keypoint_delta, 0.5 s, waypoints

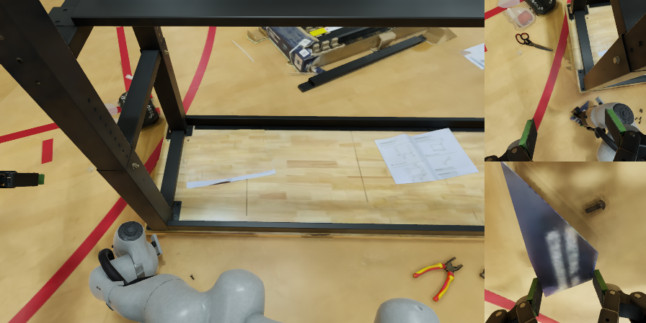R -455 1076 186, -37 92 -15, 54 8 -84, 68. L -500 530 285, 3 88 48, 100 -1 -4, 88. Camera 1118, -1 85 53, 100 1 0

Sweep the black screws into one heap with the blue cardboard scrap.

R496508477499499473497497504
